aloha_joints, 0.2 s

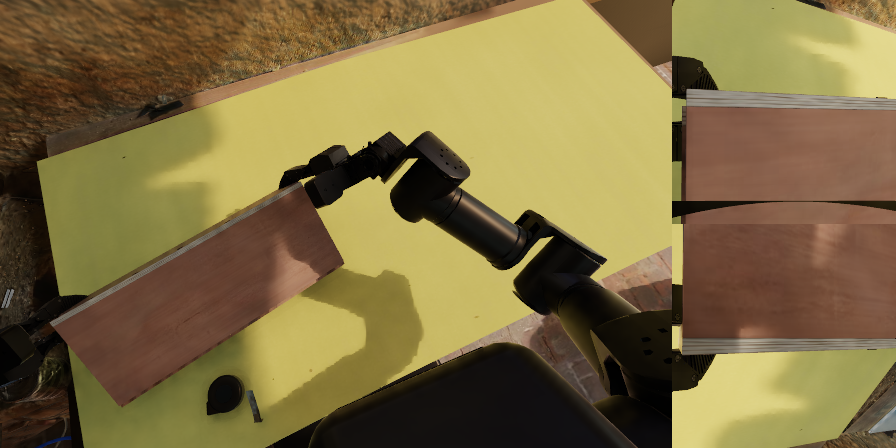R joints -29 -28 34 -103 26 15 67, 528 -1 93, 33 61 -72, 82 18 54, 18. L joints 59 76 47 -99 12 -10 -42, 431 449 90, 56 -35 -75, -83 -18 -53, 19. Camera 155 33 762, 36 -14 -92, -36 -93 0
[1.026, 1.326, 0.814, -1.722, 0.207, -0.176, -0.741, 0.17, -0.501, -0.484, 0.594, -1.806, 0.462, 0.266, 1.165, 0.17]

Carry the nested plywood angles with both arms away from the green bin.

[1.024, 1.347, 0.808, -1.816, 0.215, -0.109, -0.716, 0.00, -0.428, -0.563, 0.513, -1.885, 0.423, 0.266, 1.168, 0.00]
